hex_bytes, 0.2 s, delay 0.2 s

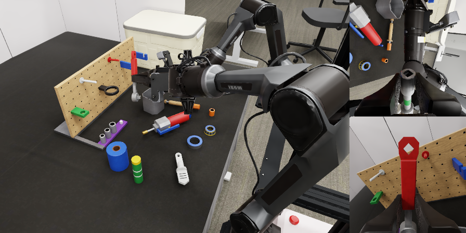R -127 467 773, -97 13 21, 25 41 88, 20. L 44 397 627, 12 54 83, -2 -84 55, 22. Camera 639, 0 64 77, 100 -1 0

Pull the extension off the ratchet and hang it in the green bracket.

79388C8AF7728076DAFFF800800800800800800FFF
